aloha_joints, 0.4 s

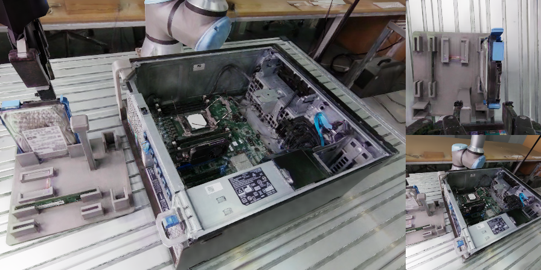R joints 29 -95 110 -105 -89 -148, 338 -321 213, 0 1 -100, -100 4 0, 48. Camera 723 -266 494, -55 38 -74, 42 89 16
[0.506, -1.653, 1.921, -1.834, -1.556, -2.591, 0.53]

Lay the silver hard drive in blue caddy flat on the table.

[0.428, -1.606, 1.927, -1.897, -1.560, -2.662, 0.53]
